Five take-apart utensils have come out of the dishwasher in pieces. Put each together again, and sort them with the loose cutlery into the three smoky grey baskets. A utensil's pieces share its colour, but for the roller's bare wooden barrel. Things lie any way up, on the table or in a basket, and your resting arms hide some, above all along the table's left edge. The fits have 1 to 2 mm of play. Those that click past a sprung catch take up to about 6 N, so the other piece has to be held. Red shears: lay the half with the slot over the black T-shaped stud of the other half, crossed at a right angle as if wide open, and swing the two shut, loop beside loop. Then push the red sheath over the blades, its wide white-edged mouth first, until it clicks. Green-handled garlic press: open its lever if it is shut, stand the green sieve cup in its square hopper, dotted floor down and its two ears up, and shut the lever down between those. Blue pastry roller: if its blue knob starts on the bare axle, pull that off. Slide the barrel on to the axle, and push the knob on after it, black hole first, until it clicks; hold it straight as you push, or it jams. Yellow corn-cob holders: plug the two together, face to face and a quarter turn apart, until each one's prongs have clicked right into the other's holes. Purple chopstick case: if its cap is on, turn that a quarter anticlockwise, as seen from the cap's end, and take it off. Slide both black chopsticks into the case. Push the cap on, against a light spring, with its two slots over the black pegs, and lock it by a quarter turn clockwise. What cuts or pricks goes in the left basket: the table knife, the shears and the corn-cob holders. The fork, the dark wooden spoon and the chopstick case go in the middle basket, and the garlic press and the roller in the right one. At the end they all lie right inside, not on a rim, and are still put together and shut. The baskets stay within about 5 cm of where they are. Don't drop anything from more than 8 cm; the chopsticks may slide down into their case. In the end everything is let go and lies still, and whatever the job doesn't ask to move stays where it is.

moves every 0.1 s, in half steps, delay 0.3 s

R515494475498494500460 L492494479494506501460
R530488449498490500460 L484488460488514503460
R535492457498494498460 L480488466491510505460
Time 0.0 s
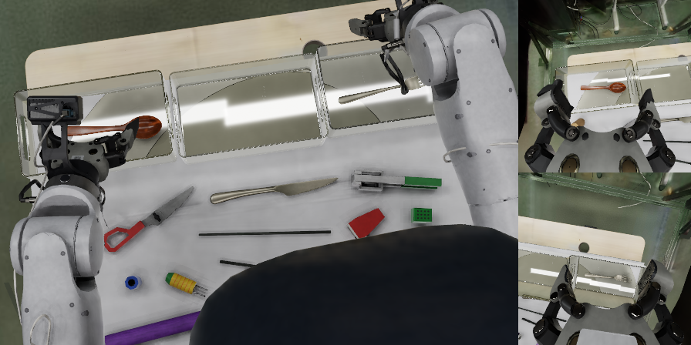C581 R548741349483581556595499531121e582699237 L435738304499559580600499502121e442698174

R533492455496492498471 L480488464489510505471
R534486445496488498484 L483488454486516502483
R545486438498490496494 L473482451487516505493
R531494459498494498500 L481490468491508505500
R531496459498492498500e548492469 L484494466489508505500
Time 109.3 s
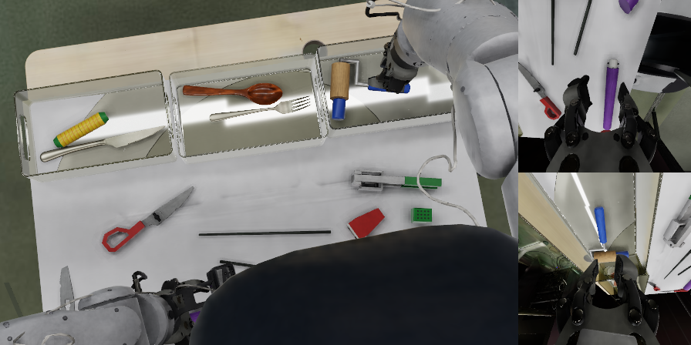C581 R550757324489599499473497404029e555630278 L472766227533594507527497404048e389659210

R479488470496536500500 L492506481502504504500
R479488470496536498500 L495504489
R477490469496536498500 L498500496
R475490471496536500500e514476500
R477492469496536500500e520478500
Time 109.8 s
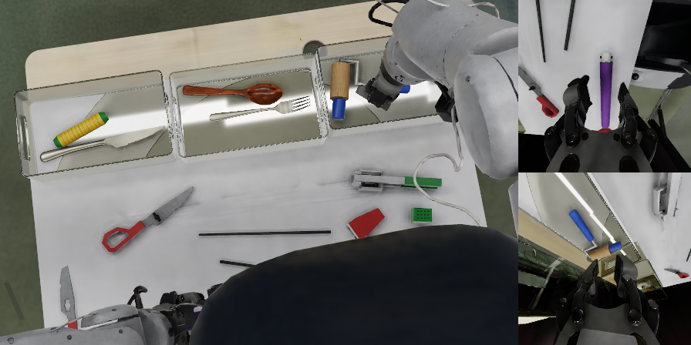C581 R545754316491600499441494419029e554622277 L470767223530595507524500403048e389659209

R477492469498538502500
R479494470496536500500
R479496470496536500500
R479496472498536500500
R479498470496536500500
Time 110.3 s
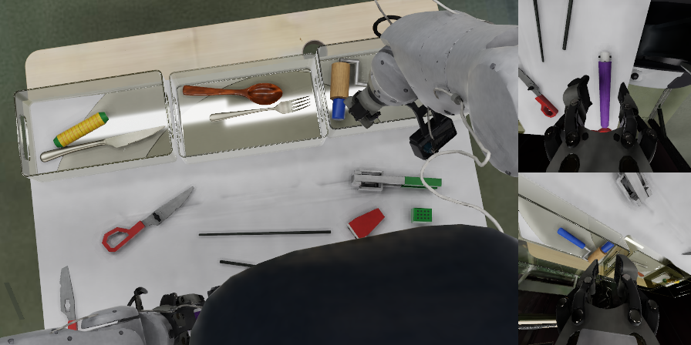C581 R541754308492600499419493441029e555618276 L470767223530595507524500403048e389659209

R477498469496536500500
R477500469498536500500
R479500470498538500500e518498504
R479500470498538500500e520500504
R477500469498536502500
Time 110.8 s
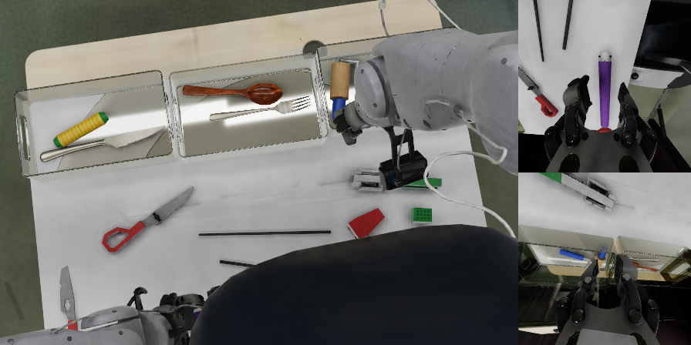C581 R536754300494600499403494476029e557617276 L470767223530595507524500403048e389659209

R477502467496536500500
R479502468496538500500
R479502468498536500500
R481502468498536500500
R480502466498536500500
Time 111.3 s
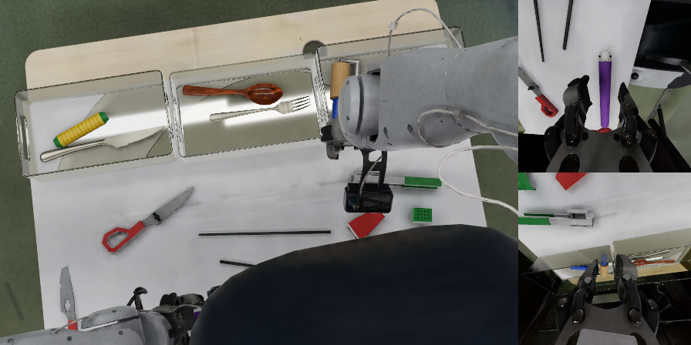C581 R531754293494600500401494512029e559617277 L470767223530595507524500403048e389659209

R480502466496536500500
R480502466496536500500e517516506
R479504468498536500500e517518506
R480506464498536500500
R480506466498536500500
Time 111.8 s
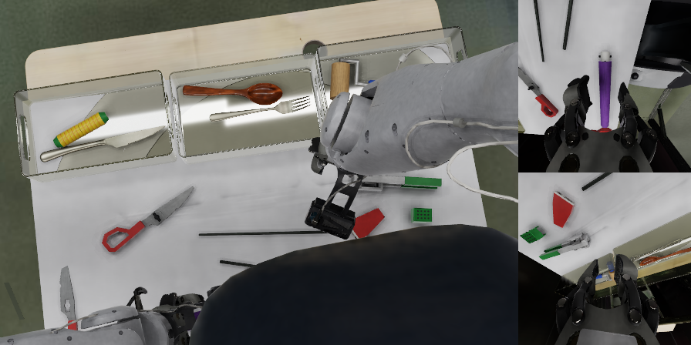C581 R527755286496600500409496542029e561619278 L470767223530595507524500403048e389659209

R480508466496536500500
R479512468496536500500
R479514468498536500500
R480514466498536498500
R480516464498536498500e510540505
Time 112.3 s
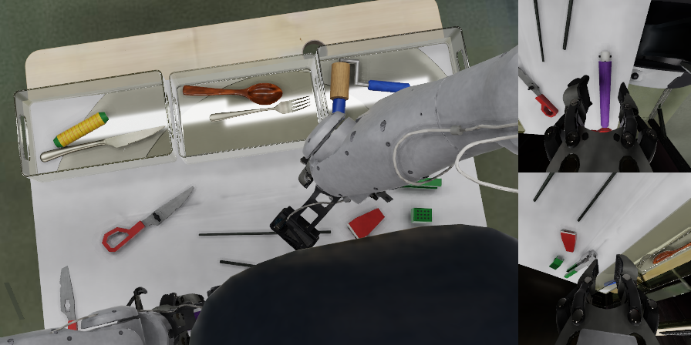C581 R522757277496600500432498573029e563625279 L470767223530595507524500403048e389659209

R478520465498536500500e510546503
R478522465498538502500
R479522468498538500500
R482522466498536498500
R483522470498532500500
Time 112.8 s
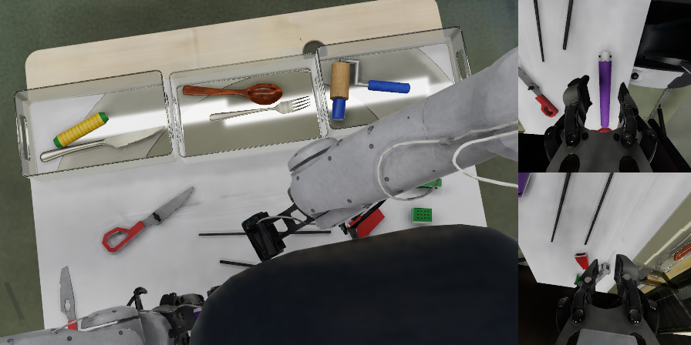C581 R517761270498600501458498591029e563633279 L470767223530595507524500403048e389659209

R484516476498520500500
R488512481498516500500
R488510485500516500500e506526499
R492508485500514500500
R491508487498514500500
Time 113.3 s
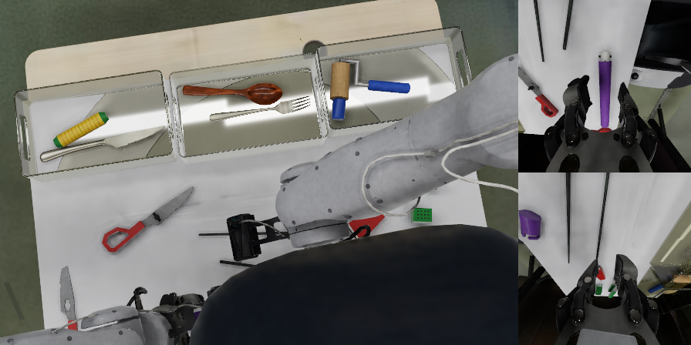C581 R513766264499600501485499599029e562642279 L470767223530595507524500403048e389659209

R495506491498510500500
R495504493500510500500
R493506491500512500500
R493506489500510500500
R495504491
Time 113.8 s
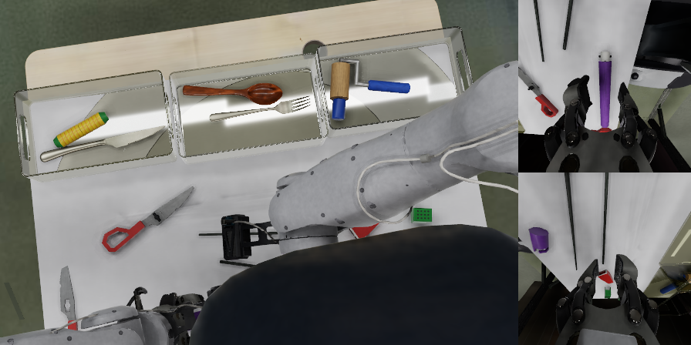C581 R512768262499600500495499600029e563646278 L470767223530595507524500403048e389659209

R496500496
hold
hold
hold
R498518502 L502520500
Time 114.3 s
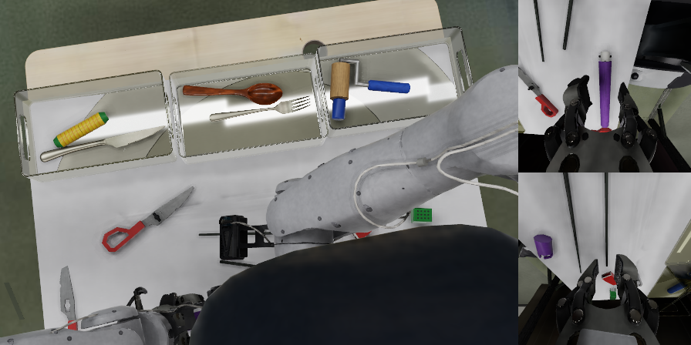C581 R511770261499600501499499600029e562649278 L470768223530595507524500403048e390660209

R498534502 L504536500
R500534498 L504534498
R500528496 L504528498
R498526498 L504526500
R500522496 L502524498
R500518496 L502518498
R500514498 L502514498
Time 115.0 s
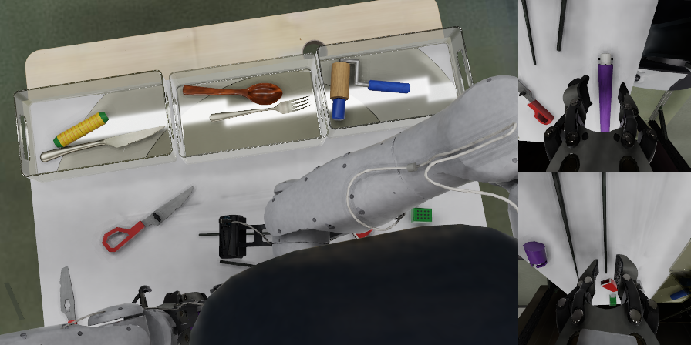C581 R511777261499600501499499600029e560653276 L471775224530595507524500403048e392663211

R500514498 L504514498
R500514498 L502516498
R502516498 L502516498
R500512498e506514497 L502512498
R500506498498500500472 L502506498502500500460
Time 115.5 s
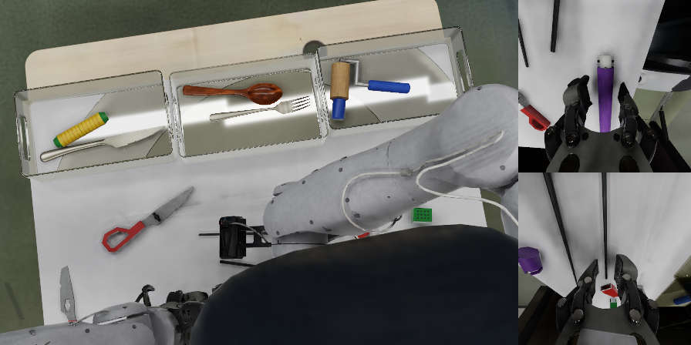C581 R511780261499600501499499600029e560656275 L472778224530595507524500403048e393665211

R500502498498502502472 L502502498502500500460
R502500502500502500485 L502502496500500500465
L502502496500500500472
L502502498500500500472
L502502498500502500472
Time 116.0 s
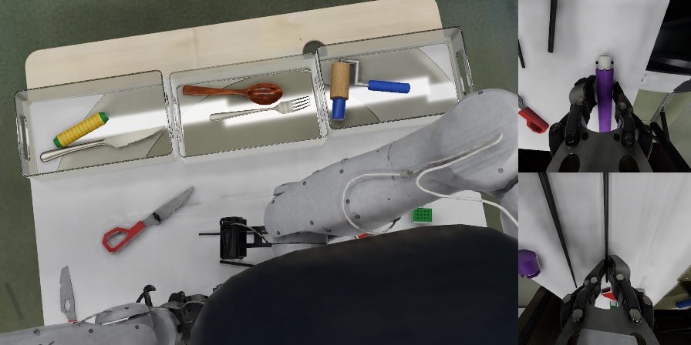C581 R511781261499600500500500600004e561657275 L472779224530595508524501403029e394666212

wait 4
R500470500
R500440498
R496446504
R496446502494506503497
R497434492486514502497
R494432495487516505497
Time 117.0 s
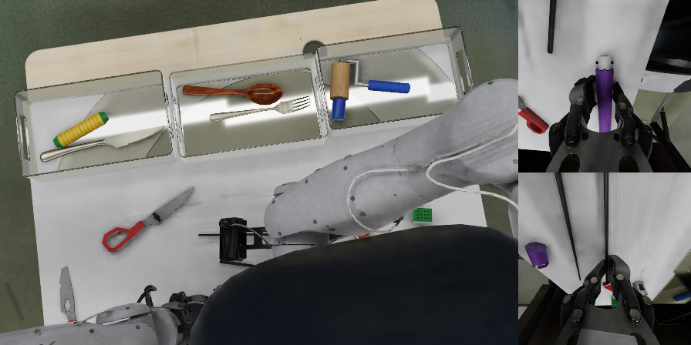C581 R511772260499600499501501600004e564652277 L472779224530595508524501403029e394667212

R491434493483520506497e554482506
R494432485477526504497e560490502
R490430485475530505497
R488430485475528505497
R489430487475528505497 L500468498
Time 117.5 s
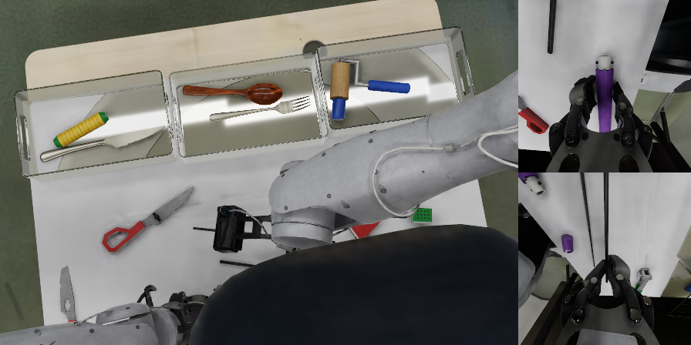C581 R510757256496599484517517597004e573646279 L472779224530595508524501403029e394666212

R490430485475528503497 L500434498
R492430485476526501497 L504416517499510488490
R490430485476526501497e543504491 L505416531499520476490
R490430485474526499497e541508490 L499432548503522474490
R490432481472526499497 L499448546503522474490
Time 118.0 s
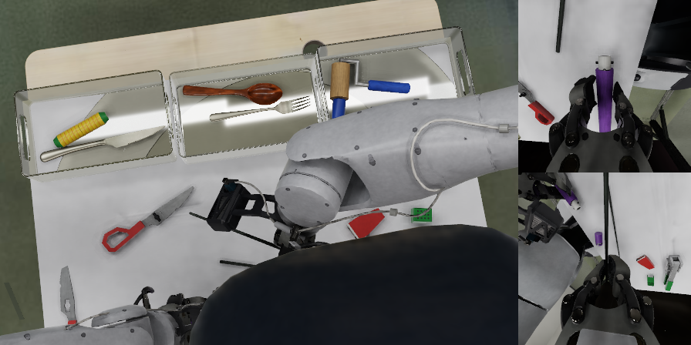C581 R507738250486591461542541581004e585644278 L473767224536593504517497401029e390660210

R490432481472526499497 L499456546503522474490
R492432481472524497497 L497458548503522474490
R492434483472522495497 L497458546505520472490e494488495
R490432483472522495497 L497458546505520472490e498492498
R490432483471522493497 L497460542505520472490
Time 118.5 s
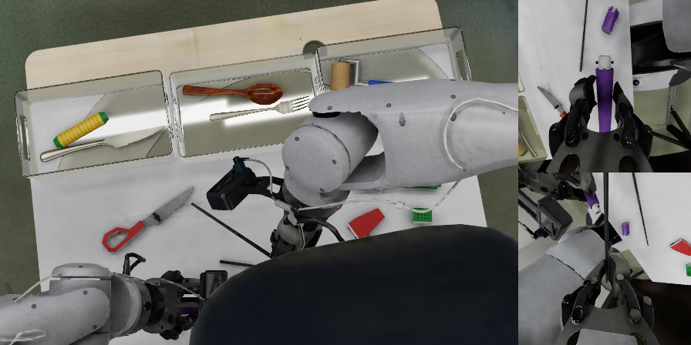C581 R504720244478579442559558556004e593644276 L474753234559580493493497400029e386651209

R492432481471520493497e517516492 L499460546507518471490
R492434481471518493497e515518492 L501458544507518471490
R490432479469518493497 L499458542507518471490
R490432481469516491497 L501458542507518469490
R492432481469516489497 L501460542507518469490
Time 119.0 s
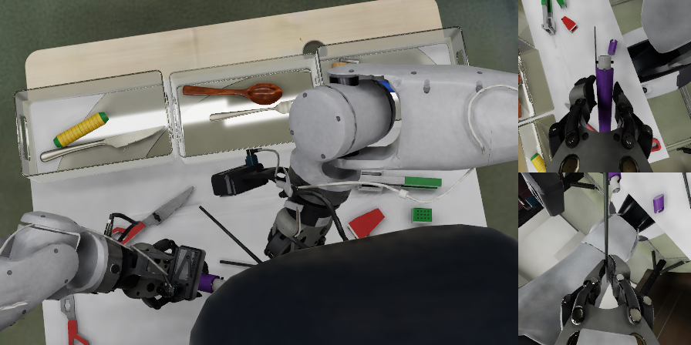C581 R502702239471562427572564526004e596645275 L475742243577561484475505403029e387650213

R492434481469516489497 L501460542509516469490
R492436481469514489497 L501458542509514469490
R492440481471512489497 L502462538509512471490
R492444483473512491497e506478501 L502464536509512473490
R493456487479510494497e506468503 L501472526506510479490
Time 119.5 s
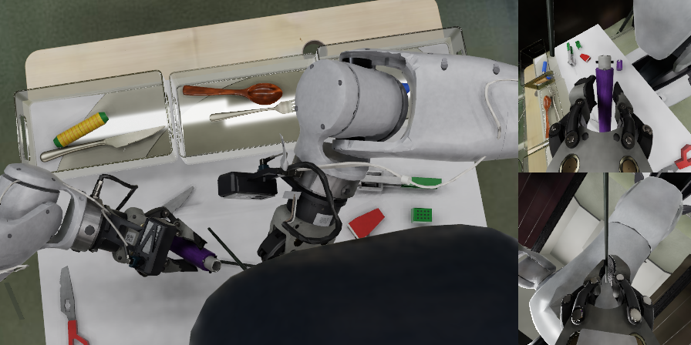C581 R500684233466542416581559496004e599646274 L475730253589537474465521409029e390652220

R499470494487508491497 L502480522506508483490
R500486496494504495497 L501490512503504490490
L501498506
hold
hold
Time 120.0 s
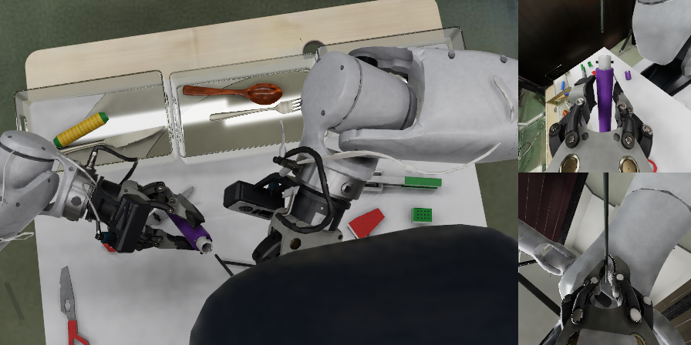C581 R498675230462531413583552482004e599644274 L476725258592525469463531413029e394654225

hold
R492504503500500498497
R485508506498502496497
R485508504
R490510503e481466512
R494512503e481456512
R497518508
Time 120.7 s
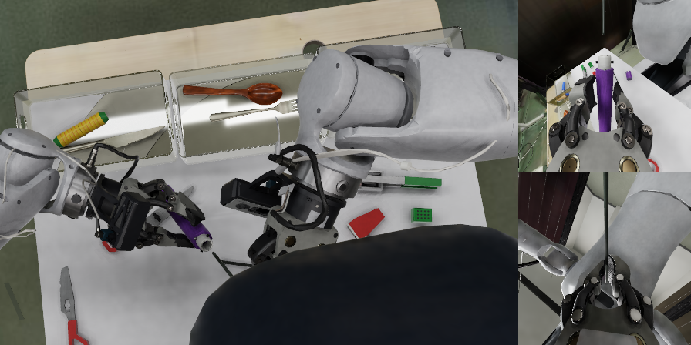C581 R496676232461531413584552481004e598643274 L476725258592524469463531413029e394654226

R495514508
R496510504e485478506
R498506500e487476505
R502504500
hold
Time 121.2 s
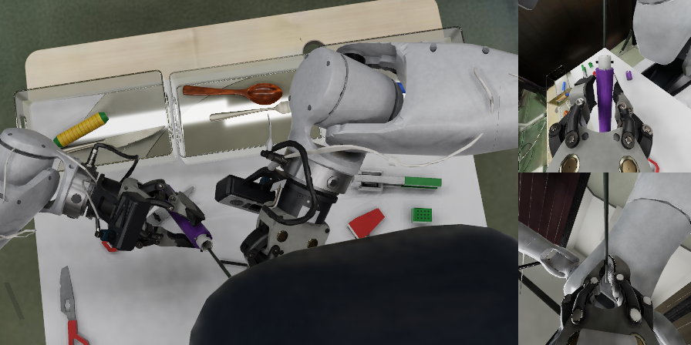C581 R495679233461531413583552481004e595638276 L476725258592524469463531413029e394654226

hold
hold
R502492496500500498497
R505486494
R507484493
R507482495e502466498
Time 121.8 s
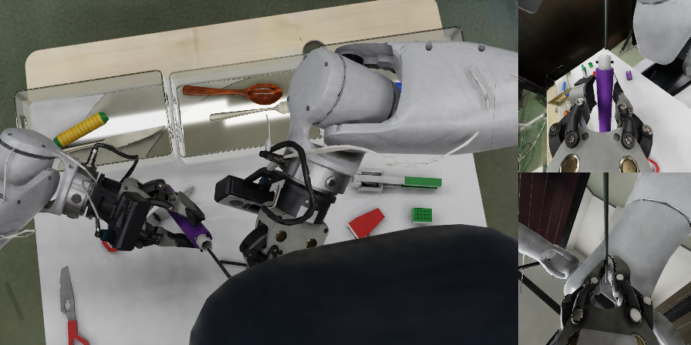C581 R495678232462531413584551481004e594635276 L476725258592524469463531413029e394654226

R507482495e500458498
R509486493500500496497
R502498498
R497510506
R495514506e486486502
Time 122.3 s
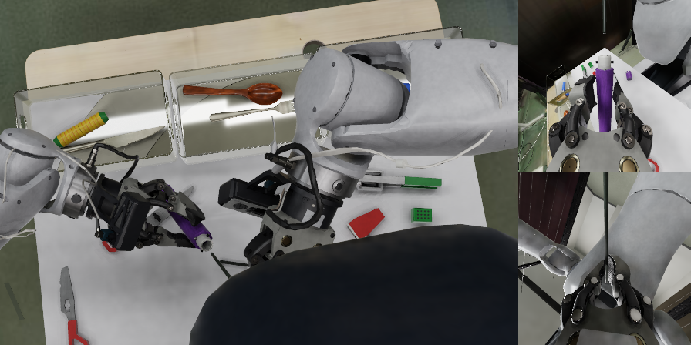C581 R496674231462531413585550480004e594630276 L476725258592524469463531413029e394654226

R496512504e483484504
R497514506
R495512508
R496510504
R498506502
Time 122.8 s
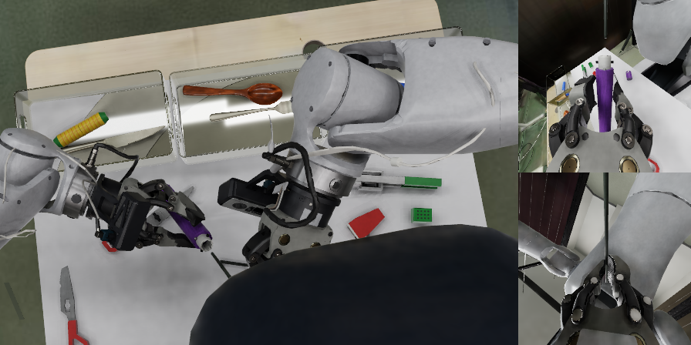C581 R496676232462531413585550480004e593628277 L476725258592524469463531413029e394654226

hold
hold
hold
hold
hold
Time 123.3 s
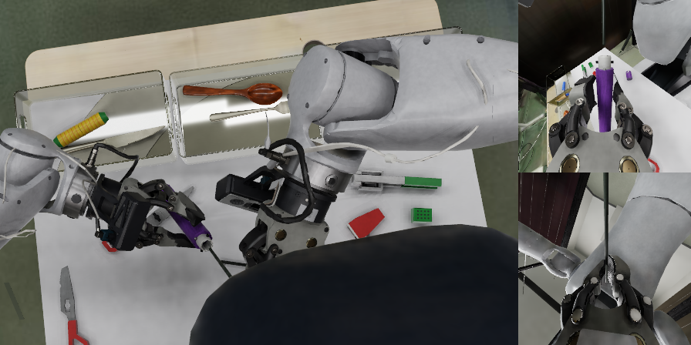C581 R495677233462531413585549480004e591629277 L476725258592524469463531413029e394654226

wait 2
R493520509
R484538518
R480546522
R478546522500500500497
R477546524
R478544522
R487528513
R489524511
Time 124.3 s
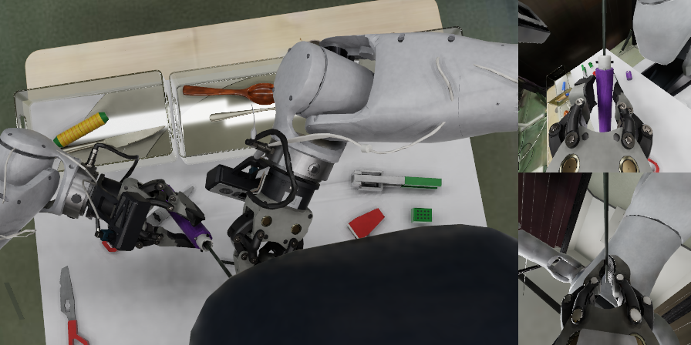C581 R490688239462531413584550481004e585634279 L476725258592524469463531413029e394654226

R488526515500500502497
R487526513
R491518507
R493514507
R493514507
